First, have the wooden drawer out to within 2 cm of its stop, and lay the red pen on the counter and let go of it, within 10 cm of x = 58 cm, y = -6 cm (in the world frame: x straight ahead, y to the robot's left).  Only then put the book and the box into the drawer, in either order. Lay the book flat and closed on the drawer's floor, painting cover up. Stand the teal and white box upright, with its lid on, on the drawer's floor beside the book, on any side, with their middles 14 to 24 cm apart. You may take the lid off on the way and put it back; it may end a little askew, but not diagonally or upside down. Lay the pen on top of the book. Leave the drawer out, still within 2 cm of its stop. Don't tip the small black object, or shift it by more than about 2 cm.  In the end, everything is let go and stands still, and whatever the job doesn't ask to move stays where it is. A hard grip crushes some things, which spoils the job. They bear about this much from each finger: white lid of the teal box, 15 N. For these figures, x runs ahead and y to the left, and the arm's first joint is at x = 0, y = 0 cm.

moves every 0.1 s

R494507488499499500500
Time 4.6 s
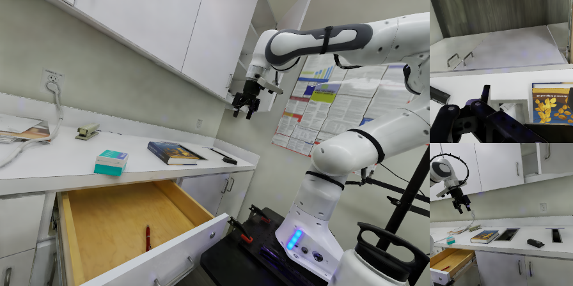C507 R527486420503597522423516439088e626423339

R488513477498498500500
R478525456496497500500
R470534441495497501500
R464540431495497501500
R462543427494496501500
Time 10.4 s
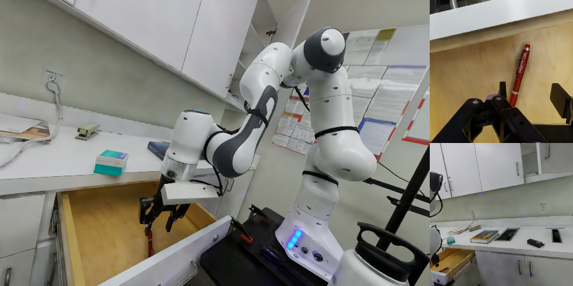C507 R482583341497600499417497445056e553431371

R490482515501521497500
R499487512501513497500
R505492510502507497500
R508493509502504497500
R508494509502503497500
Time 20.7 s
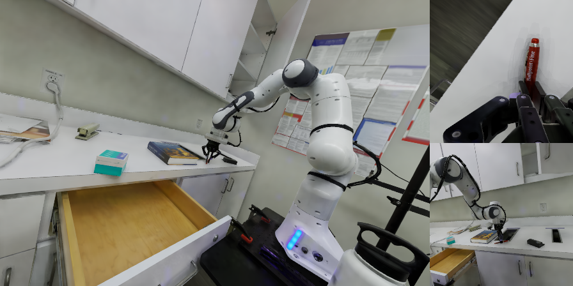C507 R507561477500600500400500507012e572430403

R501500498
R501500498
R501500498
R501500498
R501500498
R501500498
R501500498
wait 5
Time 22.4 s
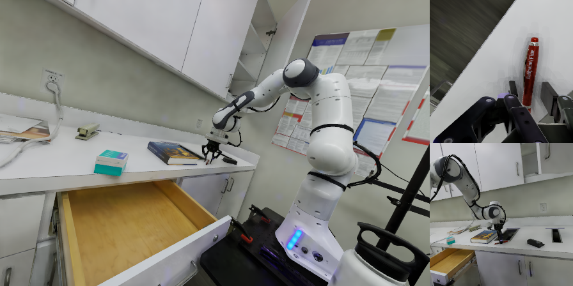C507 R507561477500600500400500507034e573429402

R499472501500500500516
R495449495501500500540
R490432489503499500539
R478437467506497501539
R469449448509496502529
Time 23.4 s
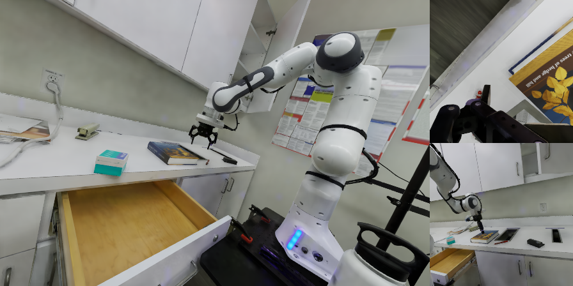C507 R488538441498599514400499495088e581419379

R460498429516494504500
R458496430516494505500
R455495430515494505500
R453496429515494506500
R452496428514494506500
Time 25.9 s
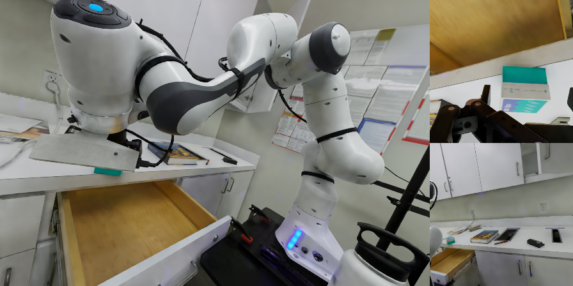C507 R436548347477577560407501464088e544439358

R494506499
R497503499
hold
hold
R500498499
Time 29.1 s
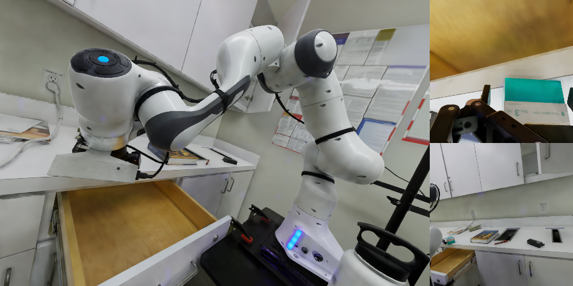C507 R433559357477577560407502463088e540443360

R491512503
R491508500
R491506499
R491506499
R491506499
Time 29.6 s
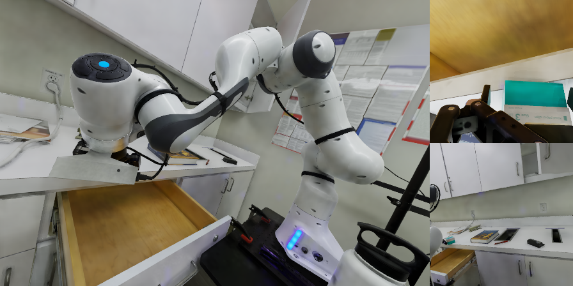C507 R433560357477577560407501463088e539444360

R492506499
R494505499
R496504499
R498501499
hold
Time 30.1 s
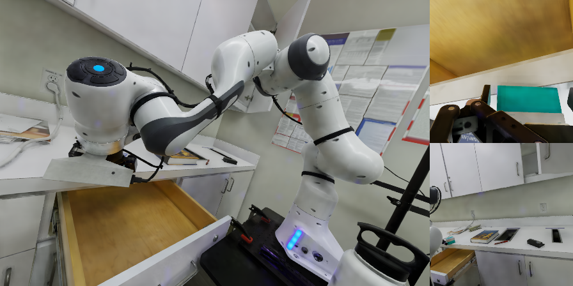C507 R431562357477577559407500464088e537446361

R501498500
R502498500
R502498501
R503498501
R503498502
R503498502
R503498502
R503498502
R503498502
R502499501
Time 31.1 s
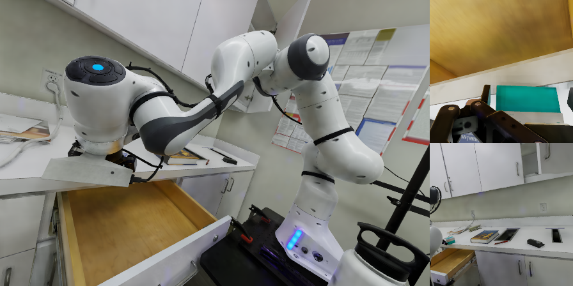C507 R431561357477577560407500464088e537446361

R502499501
R502499500
R502499500
R502499500
R502499500500500500460
R501499500500500500460
R501499500500500500460
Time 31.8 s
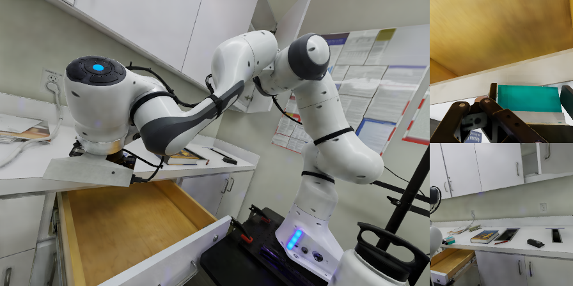C507 R431561357477577560407500464072e537446361

R501499500500500500460
R500499500500500500460
R500499500500500500460
R500499500500500500460
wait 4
R499487500
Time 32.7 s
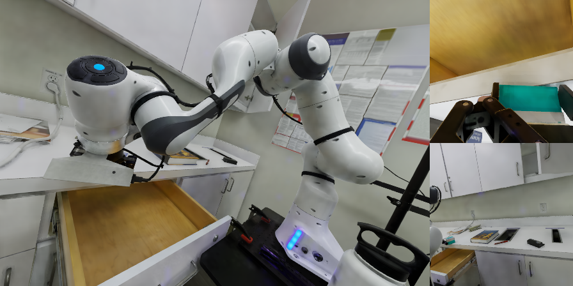C507 R431561357477577560407500464070e538445361

R499474500
R501458499
R504448498500499499490
R519449490499489498490
R533454484499480497490
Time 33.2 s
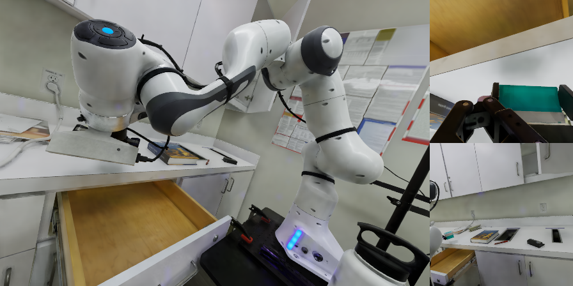C507 R431546355473575560409499460070e544438360

R549474477499470497490
R559491473499463498490
R555518478499465499490
R549539483500469499490
R530555490499480498490
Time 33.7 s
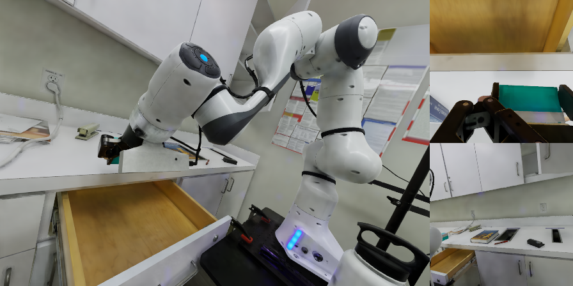C507 R448547347453575547430501428070e559427361

R512564493498489499490
R497568494497495500490
R487572492496497500490
R483573490496498500490
R480572488496499500490
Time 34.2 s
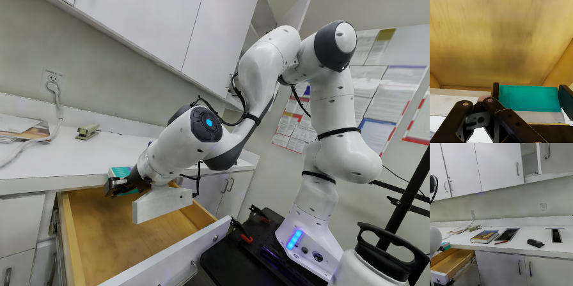C507 R452569348452576544435503424070e549433363

R480566488496499501490
R481561489497499501490
R482556491497499502490
R483552492
R481545495
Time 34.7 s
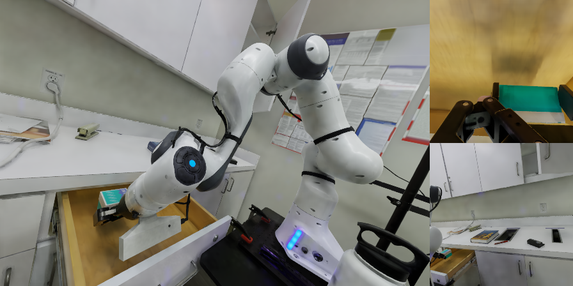C507 R451588347452577542436502423070e538445363

R480538497
R479531499
R478526500
R479524501
R480523501
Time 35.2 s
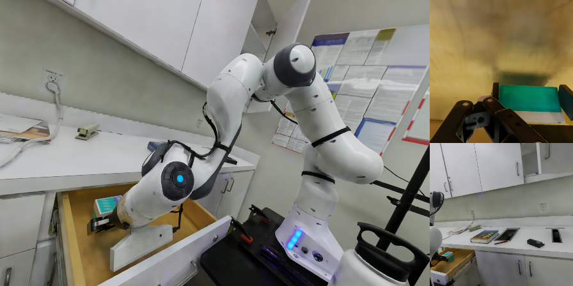C507 R447596349452577542435501424070e533452363

R483520499
R487516497
R489512495
R491510494
R491509494
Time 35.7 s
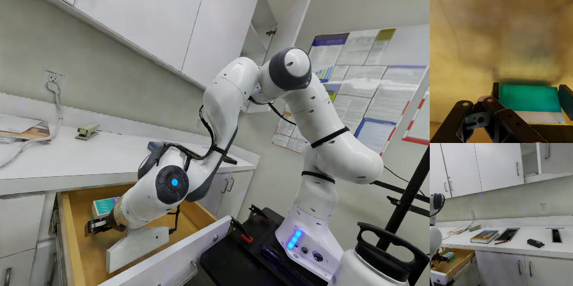C507 R445599350452576543435501424070e531455363

R492509494
R493509495
R495507496
R497505497
R499501498
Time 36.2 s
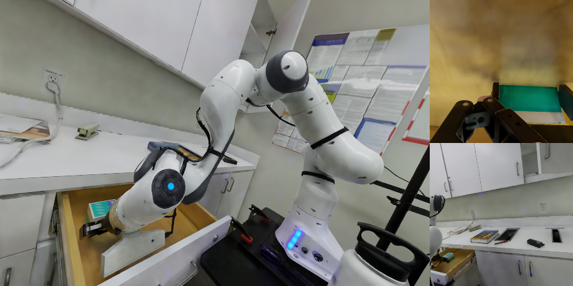C507 R443601349450576541436500423070e530457363

R500500499
hold
hold
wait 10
R502500500500500499518
R502500500500500499518
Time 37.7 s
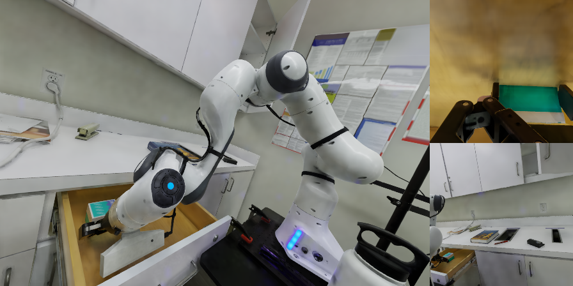C507 R443601348450577541436499423073e530457363

R502500500500500499518
R501499501501501499512
R508488497
R514477491
R518452491
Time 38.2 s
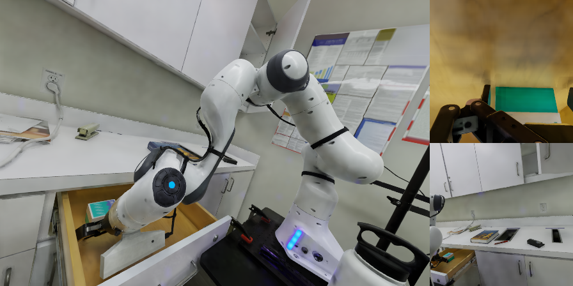C507 R444600346451577540436499423088e531455362

R521428493
R520405500
R519392505
R520387511
R524390517
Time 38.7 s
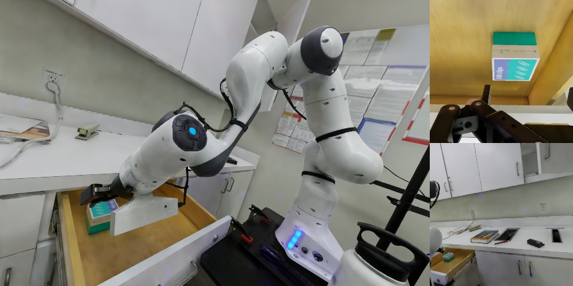C507 R446569344450577540435498424087e546437362

R525401534500502497500
R526411549498503495500
R523434571495506494500
R520453586494508492500
R518473595492509491500
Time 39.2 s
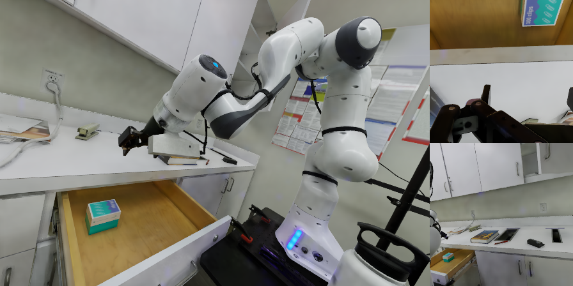C507 R449541364456581539429496429087e568422366

R515486597491510491500
R513492595490510491500
R511494592490510491500
R508494590490509491500
R504492589490509492500
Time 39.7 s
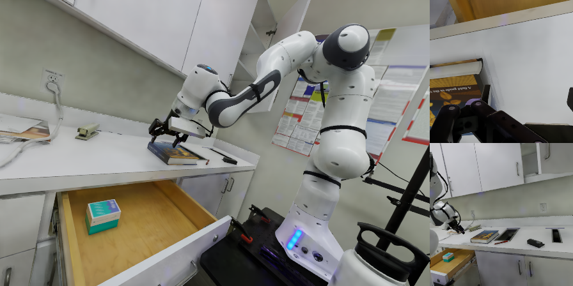C507 R453538398469589534420495440087e572420373

R501492588489509492500
R499495589489509491500
R499498589489509490500
R498499589488509489500
R496500588487509489500
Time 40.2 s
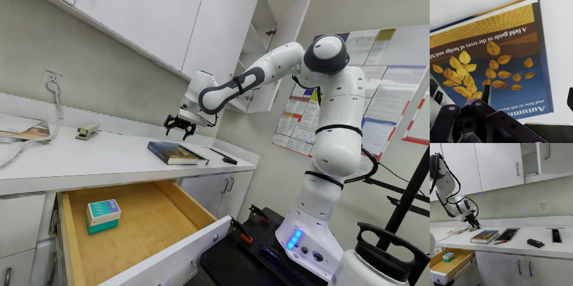C507 R455533438481594527411495455087e569424385

R495500588486509489500
R493500586486509490500
R492500584486509490500
R491502570487507492500
R490503558487506493500
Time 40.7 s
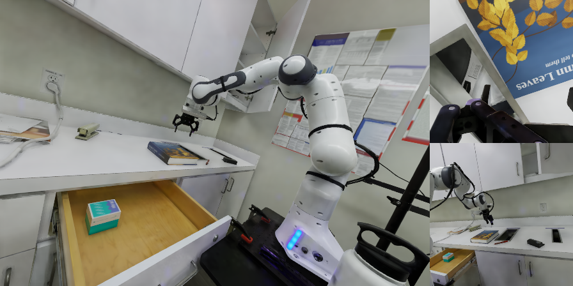C507 R457531471493598518405499468087e561434399

R490504533489503495500
R490504514491500497500
R492503500493499498500
R495502493494498498500
R498501490494498498500
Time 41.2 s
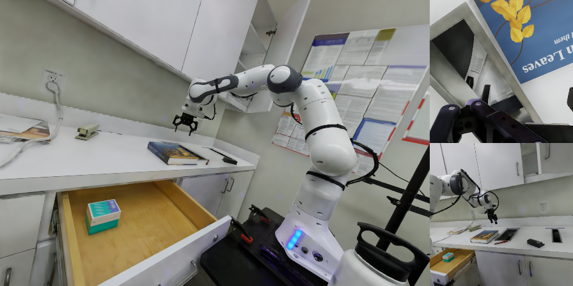C507 R454532479495599514404499471087e556442405

R499501489494498498500
R500501491495498498500
R501502495497499498500
R501502498
R501502500
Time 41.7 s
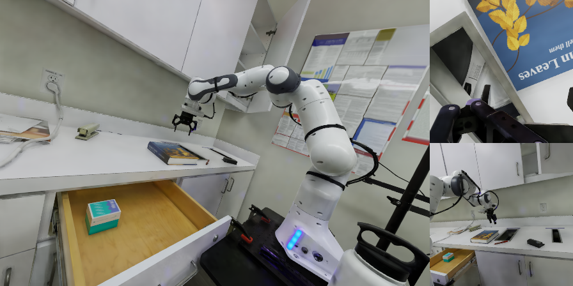C507 R454532477497599510405500469087e555443406

hold
hold
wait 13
R496510507
R491521514500501500500
R485533522500502500500
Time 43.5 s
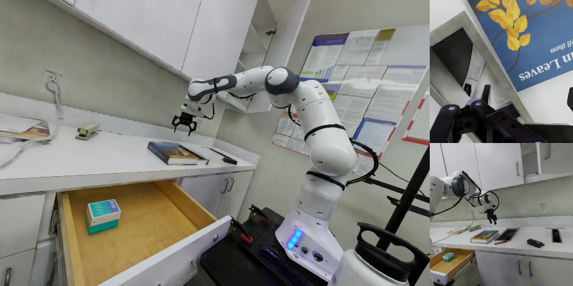C507 R454533477497600509405500469087e555444406

R480542528
R477545530501502500500
R479547526
R481547521
R484546516
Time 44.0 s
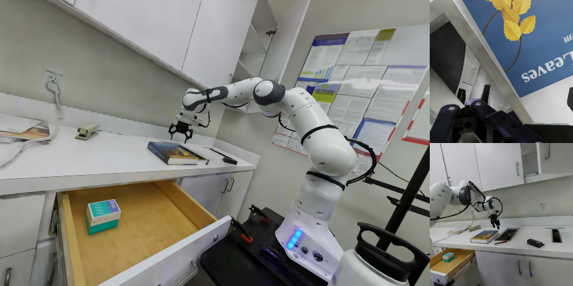C507 R450549484498600506404500472087e549456413

R486544513504500501500
R487536510504499501500
R489530507505499501500
R491519503505499500500
R492511501505499500500
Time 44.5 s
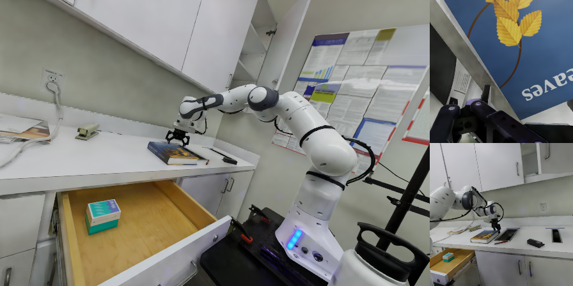C507 R449560485497600506404499472088e546462415

R494505499505499500500
R495503497505500500500
R491502488505497500500
R487502480504494500500
R482502471504490500500
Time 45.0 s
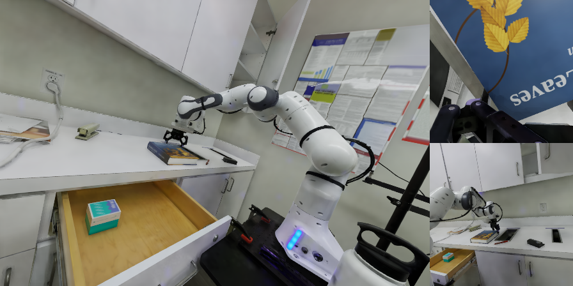C507 R446560482496600507405499469088e545463413

R478502463503487500500
R475502454503484500500
R474502450502483500500
R476502448502483500500
R479502448502483500500
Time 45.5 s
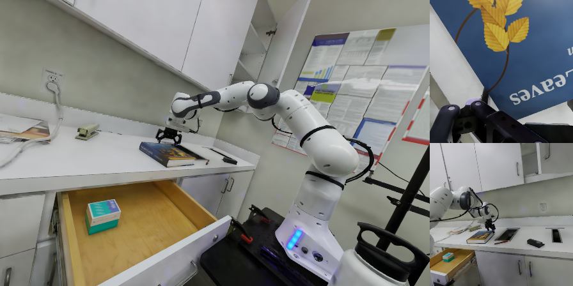C507 R438560471495600508411499455088e543462410

R482502449502483500500
R484502448502482500500
R487502447502482500500
R489503447502482500500
R492503446502482499500
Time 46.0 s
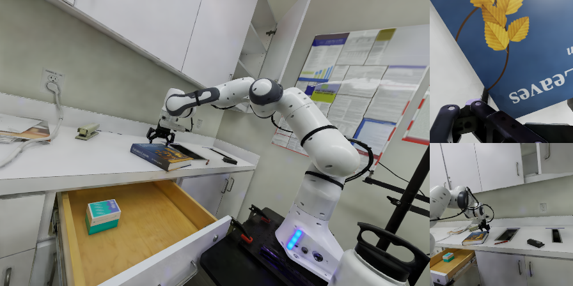C507 R430559455493600507421499439088e541459406

R493503446502482499500
R496503445502482499500
R497504445502483500500
R500503445502483500500
R502503445501483500500
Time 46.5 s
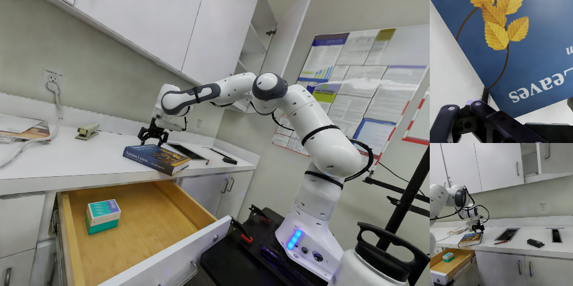C507 R426559437491599505436499423088e541455401

R505503445501483500500
R507504447502484499500
R508504458502487499500
R509505463502489499500
R509504468502490500500
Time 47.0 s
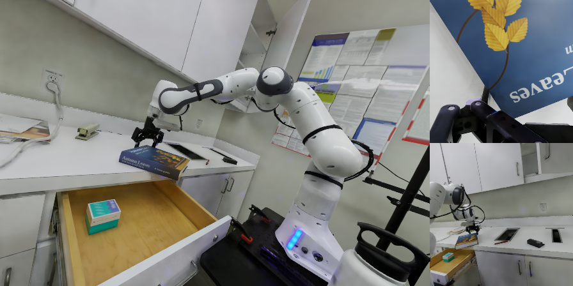C507 R426558424491600504448499415088e542452398

R509504471502491500500
R509504474502492500500
R509504476502493500500
R508504478502494500500
R508504479502494500500
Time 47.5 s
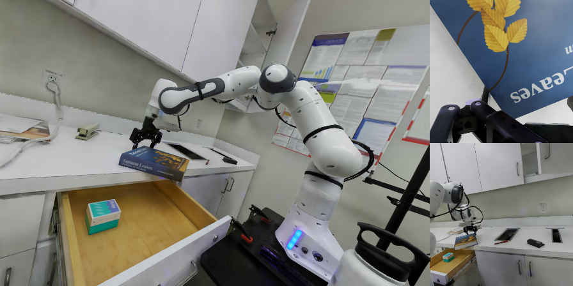C507 R426558418491600503455498411088e543450397

R508504480502494500500
R508504480502495500500
R508504481502495500500
R508504484502496500500
R507504486502497500500
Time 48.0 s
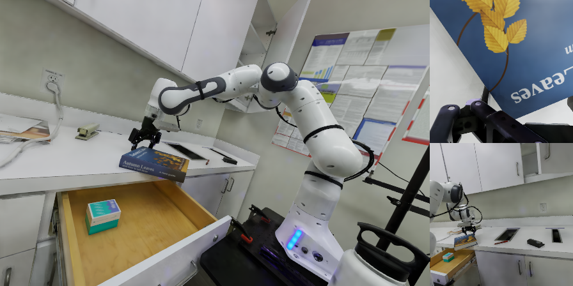C507 R427558415490599503458499409088e543449396

R507504488
R507504489
R507505490
R507505490
R507504490
R507505490
R499502498
R491500507
R489480509
R487460511
R497444498505496498500
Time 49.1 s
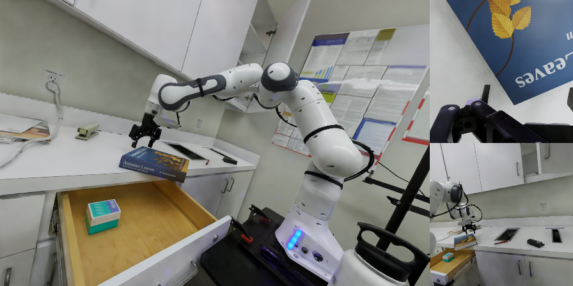C507 R425552417490599504459500409088e544447395

R508433483508493497500
R527445460515488495500
R542460444521484493500
R555477435527482492500
R563486433529482492500
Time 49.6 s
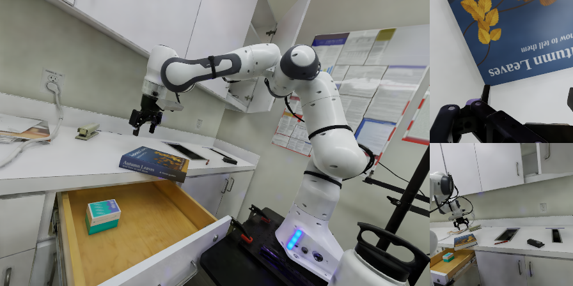C507 R432535400494598520476519405088e550436384

R567489436530482492500
R567487440530482493500
R562492446533484494500
R557498450535484496500
R545512460538487498500
